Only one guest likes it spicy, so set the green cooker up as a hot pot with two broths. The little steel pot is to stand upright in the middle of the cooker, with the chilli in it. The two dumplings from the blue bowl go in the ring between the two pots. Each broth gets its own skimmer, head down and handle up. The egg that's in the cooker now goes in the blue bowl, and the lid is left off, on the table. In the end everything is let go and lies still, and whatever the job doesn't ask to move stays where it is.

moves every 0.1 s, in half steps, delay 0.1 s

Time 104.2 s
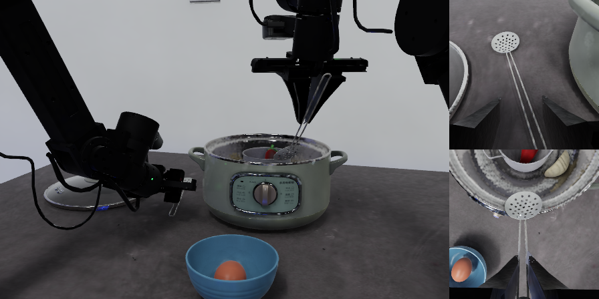C514 R531527394496598517597500524009 L474568435527549583595500470039

R495528520 L511518510
R495532520 L503518505
R495538520 L503522503
R497526513 L502514501
R497518511498500500491 L502510501
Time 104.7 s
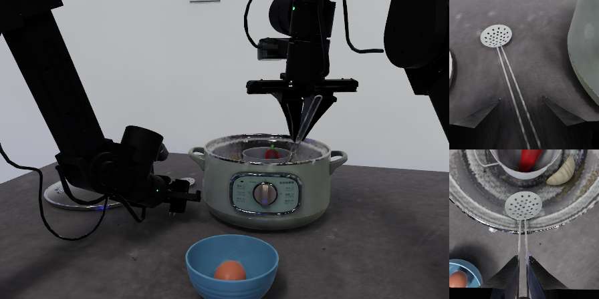C514 R530533398496599517597500524009 L476572436529549583594500467039

R497520511 L500510502
R496522509 L500512502
R496518509 L500512500
R496518509 L500512500
R496520507496500499491 L500510500
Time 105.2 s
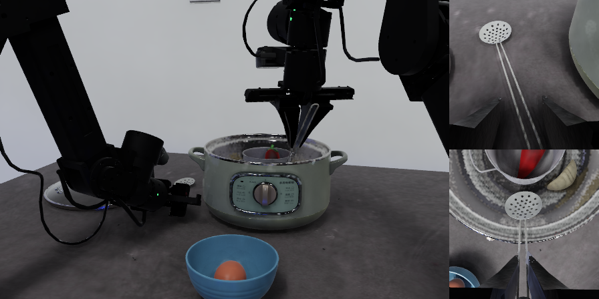C514 R529536400496599517597500523009 L476574436529548583594500467039

R496520507 L500512500
R499514502 L500510500
R500508498 L500508500
R500506498 L500508498
R500506498 L500508498
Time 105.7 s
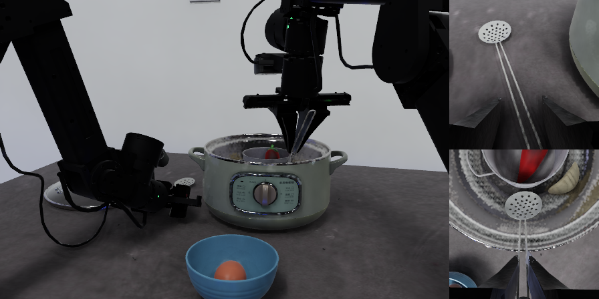C514 R529539402496599516597500523009 L477575437529548583594499467039

R500506498 L500508498
R500506498 L500510498
R500506498 L500508498
R499504496 L498508499
R499504496 L497508497
L497508497
L497508497
L497506497
L497506497
L497506497
L498506499
L498506499
L498506499
L500504498
hold
R501500498500500500540 L500502498500500500461
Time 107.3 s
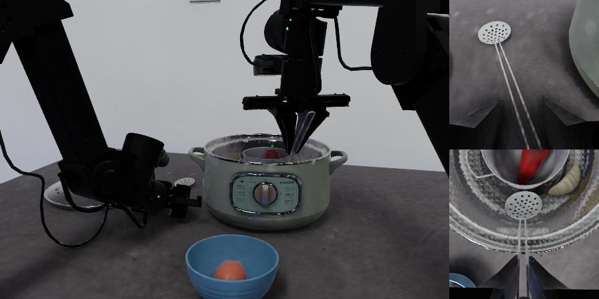C514 R529539403496599516597500523009 L477575437529547583594500467039

R501500498500500500540 L500502498500500500461
R501494504502500501540 L505502497498502500476
R498490509507500502540 L503506495497502503495
R500492506504500501538
R500494506502500501523 L501502498
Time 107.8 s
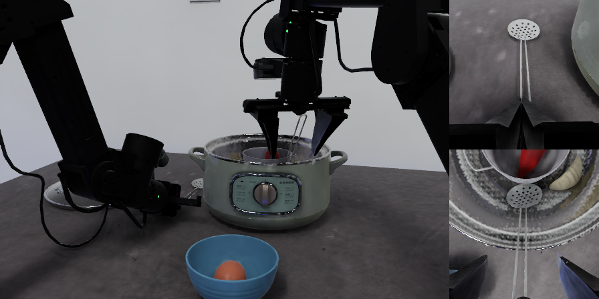C514 R529540401497599514597500524075 L476575437529547584595500468002

R501496504502500500507
R502504500 L501502498
R502506500
hold
R498474507513494509500 L486458493
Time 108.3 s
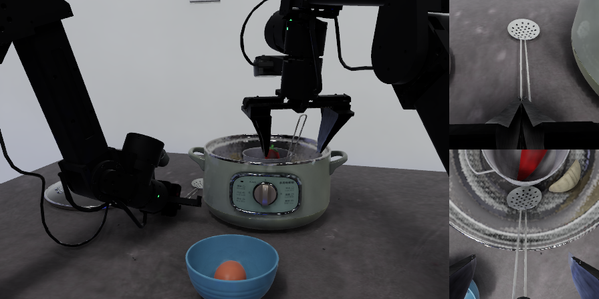C514 R529540402497599515597500524090 L476575437528547583595500468002

R497448511523488517500 L470412487
R498426515535484522500 L466386494498496486499
R500422515538482521500 L473370509501490471499
R506432507538484519500 L493394512494488462499
R515434502537484517500 L508416515489486457499
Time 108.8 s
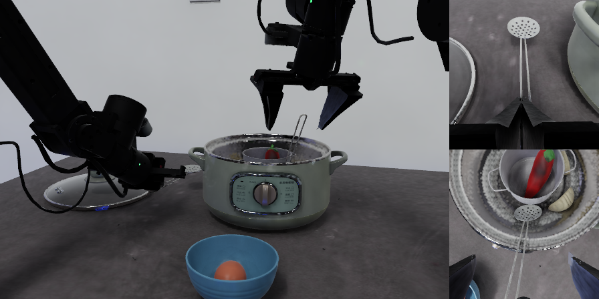C514 R530528403483593532594506533090 L470561432531555578594493468002

R524434496541486514500 L517426516489486455499
R529432493545486513500 L518422520489484455499
R529432491546486511500 L516418523489482455499
R529432493546486509500 L516416523489482455499
R516454498530490505500 L516418521487482456499
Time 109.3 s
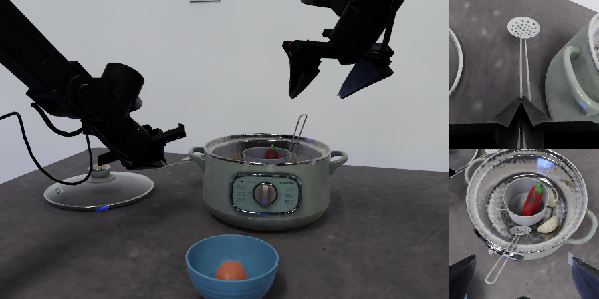C514 R537515400470577556590504543090 L473552431539561569591462482002

R503474503515494502500 L516420521487482456499
R495490503 L516420521487482458499
R496494501 L516418521486482460499
R496494501 L516418521486480460499
R496494501 L516418521486480460499
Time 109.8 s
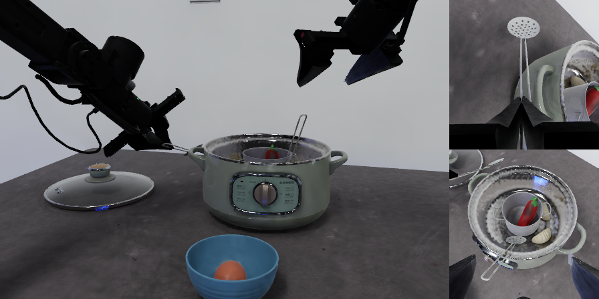C514 R539511400467571562589501546090 L476542431547564560579438504002

R496494501 L516420521484480461499
R498496500 L514418523484480463499
R498496499 L514422523482480463499
L514426521483480465499
L513426519481480466499
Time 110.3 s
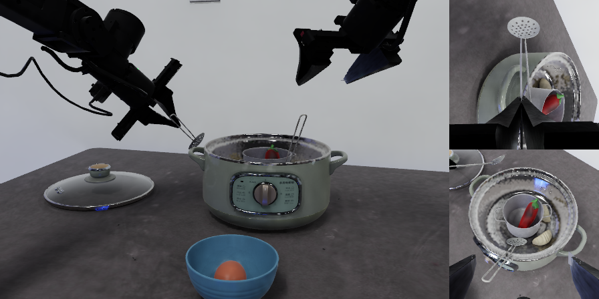C514 R538511400467571562589501546090 L479533431554566552562427527002

L513426519481480466499
L514426521481480466499
L514426521479480468499
L514426521480480470499
L513428519480480470499
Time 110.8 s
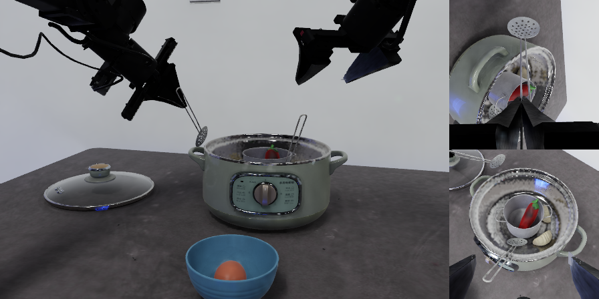C514 R538511400466571562588501547090 L483523431562566542539427556002

L513430519478480471499
L513430519476480471499
L511430518476480471499
L511430518477482473499
L513434517477482473499
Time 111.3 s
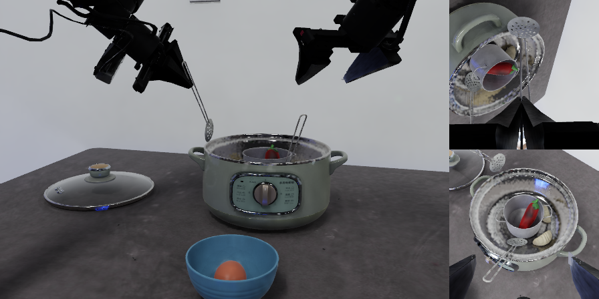C514 R538511400466571562588501547090 L486514431569565532518441579002

L514436515475482475499
L518446514473482476499
L519454512473482476499
L523466511471484476499
L529470509471486476499
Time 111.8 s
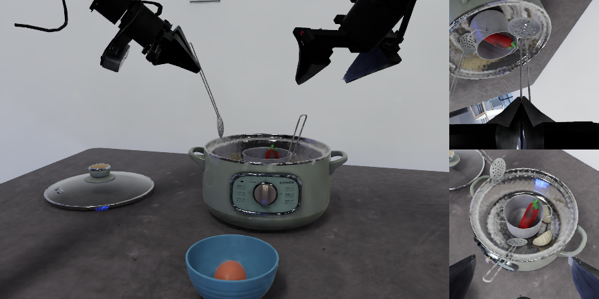C514 R538511400466571562588501547090 L489508431574563523502463593002

L531478507474488480499
L529480507481490482499
L525480510485490483499
L516474514497492486499
L513472517501494489499
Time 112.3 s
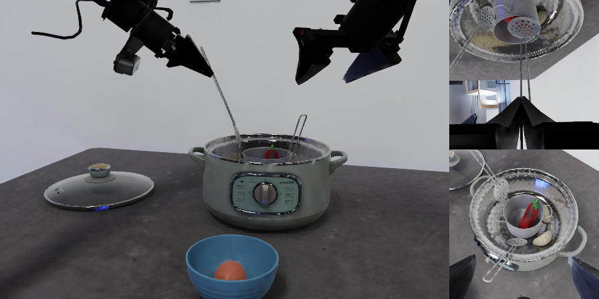C514 R538511400466571562588501547090 L495510428579560511492493599002

L515474517501494489499
L518478512497494488499
L518478512495494487499
L518478514497494486499
L512476515503494489499
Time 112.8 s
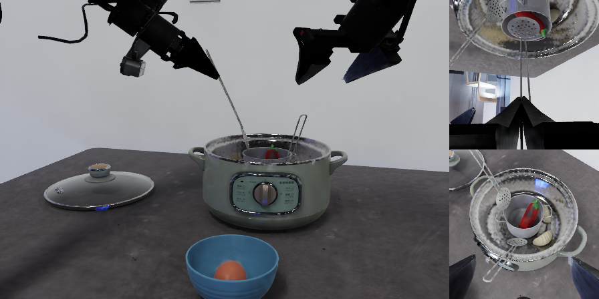C514 R538511400466571562588501547090 L498511427581558506490504599002

L508472516510496491499
L504472517513498493499
L504470517513498493499
L504470517513498493499
L503472518511496493499
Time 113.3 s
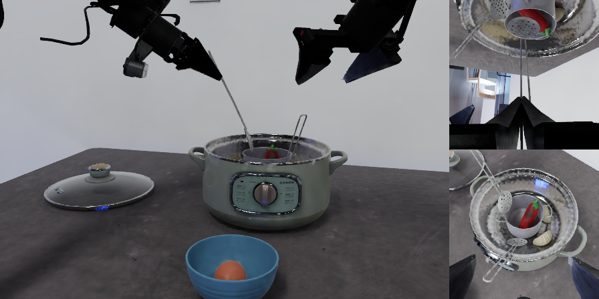C514 R538511400466571562588501547090 L499511427582557506489506599002

L502478516509496496499
L501486510507498496499
L500492506
L499496504
hold
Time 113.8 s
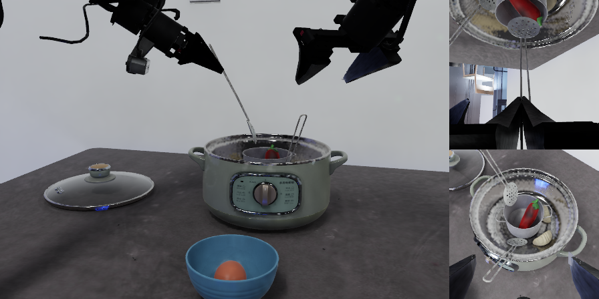C514 R538511400466571562588501547090 L500508429584554509488502599002

hold
L499528504498506492499
L498556507498512484499
L503568505497510486499
L505554503502506491499
L510538498503504495499
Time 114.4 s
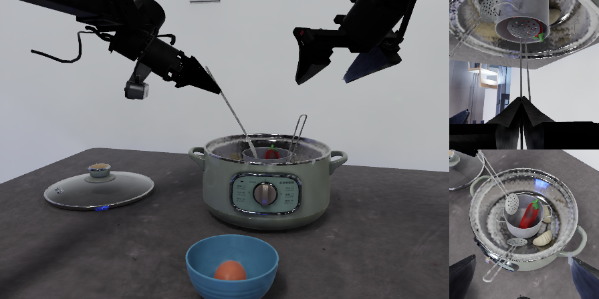C514 R538511400466571562588501547090 L499519430587550505491506599002

L507520496
L505514497
L505518497
L505522497
L505518497
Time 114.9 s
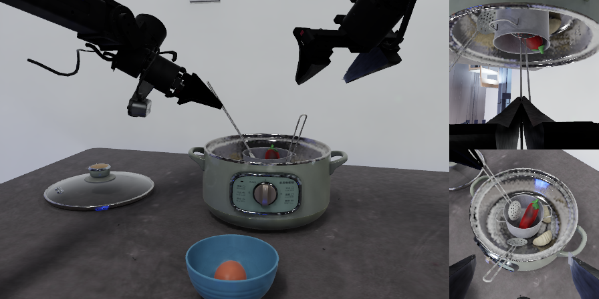C514 R538511400466571562588501547090 L500524430587549505491505600002

L505516497
L505518497
L505518497
L503518497
L503514497
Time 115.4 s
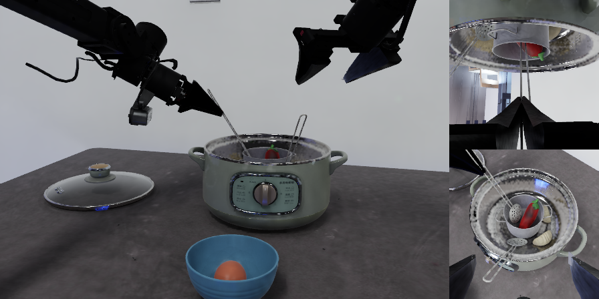C514 R538511400466571562588501547090 L500528430587548505492504600002

L503510497
L503506497
L503508495
L503508495
L503506497
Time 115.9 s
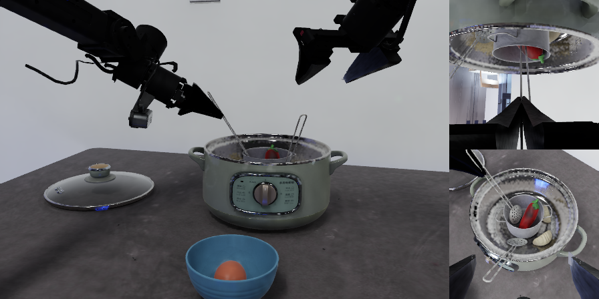C514 R538511400466571562588501547090 L500529430588548505492505600002

hold
hold
hold
hold
L500502500500500500517
L500502500500500500517
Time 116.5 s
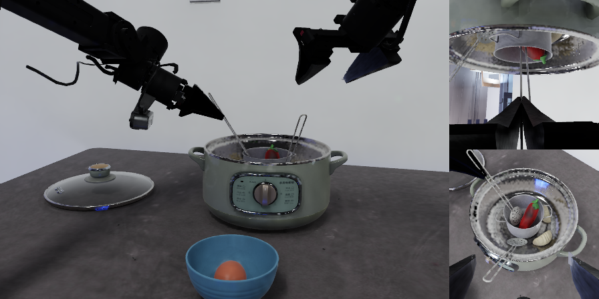C514 R538511400466571562588501547090 L500529430588548504493505600002

L500500500500500500512
hold
hold
hold
hold
L476500494
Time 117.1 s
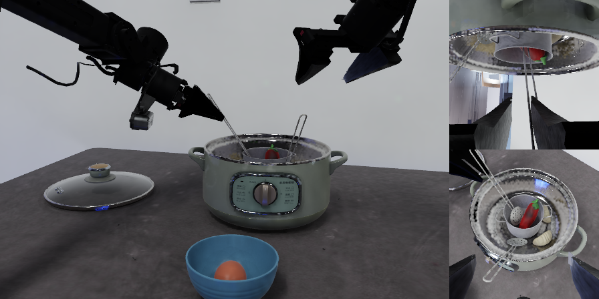C514 R538511400466571562588501547090 L500530430588548504493505600018

L458502490
L461498491
L466492494
L471490491
L471490493
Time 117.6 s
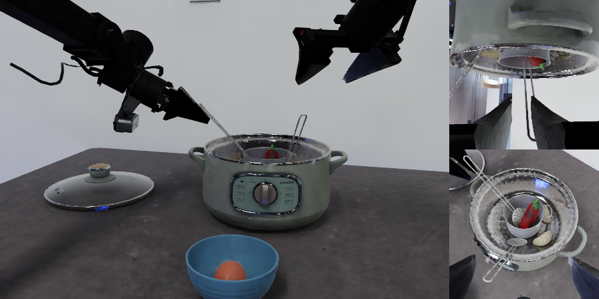C514 R538511400466571562588501547090 L493531429588548504492505600018

L476490494
L482492494
L482492494
L482494494
L483492496
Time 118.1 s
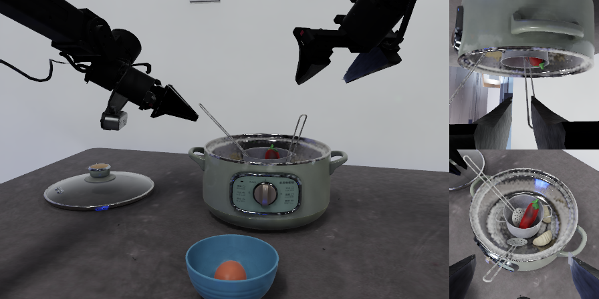C514 R538511400466571562588501547090 L488529428588548504492505600018

L486492495
L491494496
L495494497
L497494497
L497496497
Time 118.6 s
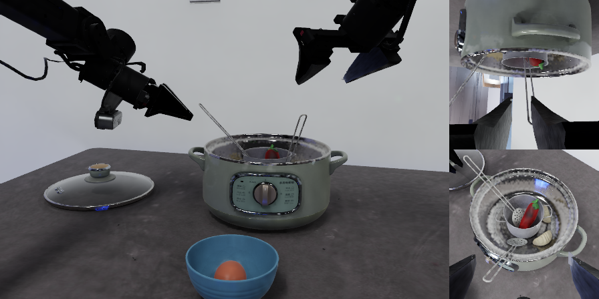C514 R538511400466571562588501547090 L486529428588548504493505600018

L497496497
L497494497
L500496498
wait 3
L468480498500502500540
L437462496500502502540
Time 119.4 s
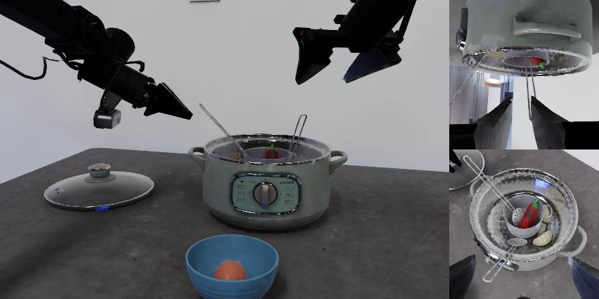C514 R538511400466571562588501547090 L485528427588548503493505600025

L417448497502500501540
L417450492502500500540
L452472490500502498527
L483492492498502500511
L503500495
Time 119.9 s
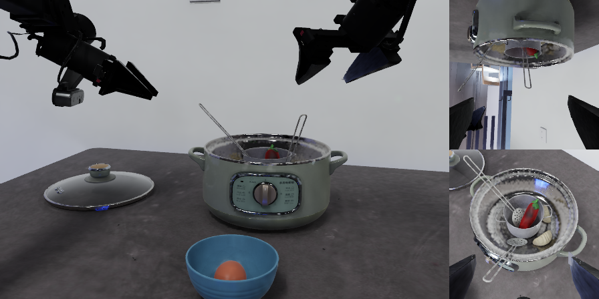C514 R538511400466571562588501547090 L469519427588547505492505600090

hold
hold
hold
hold
hold
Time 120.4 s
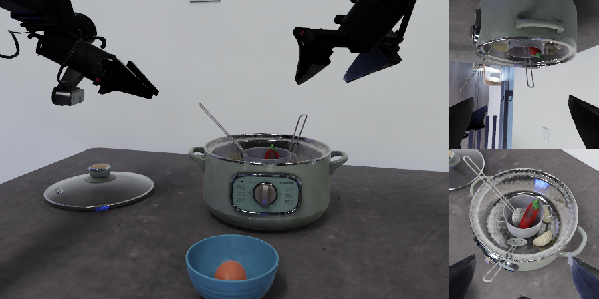C514 R538511400466571562588501547090 L470518426588547504493505600091

hold
hold
hold
hold
hold
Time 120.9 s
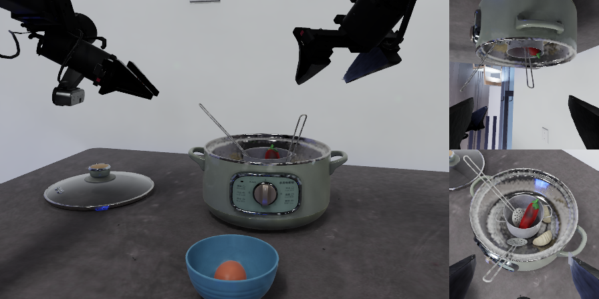C514 R538511400466571562588501547090 L470519427588548504493505600091

hold
hold
hold
hold
hold
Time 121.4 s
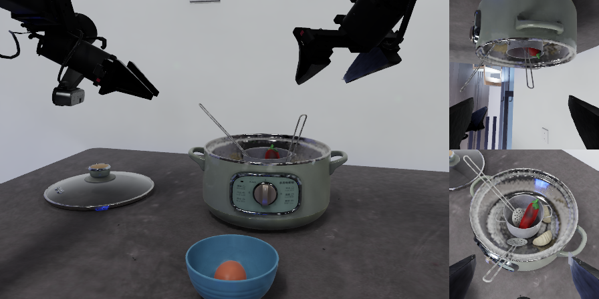C514 R538511400466571562588501547090 L470519427588548504493505600091

done
